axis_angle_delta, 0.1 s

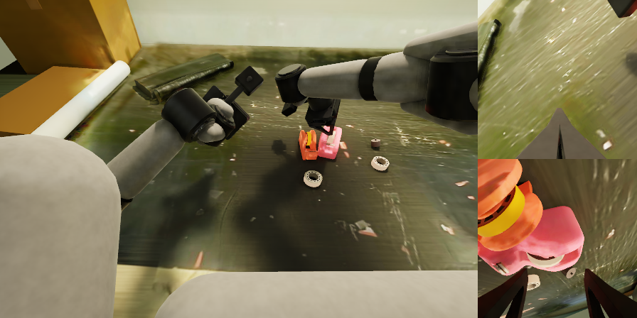R 593 -198 71, 8 -52 -85, 88 -36 31, 50. L 552 75 144, 80 -25 -54, -54 -69 -48, 0. Base. Camera 62 59 481, 70 0 -72, 0 -100 -1

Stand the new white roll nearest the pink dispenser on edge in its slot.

right position: -0.2 -0.1 2.8; rotation: 0.09 0.89 -0.44 0.3; gripper: 5.0
left position: 0.0 0.0 0.0; rotation: -0.49 0.74 -0.46 0.1
base: 0.0 0.0 0.0
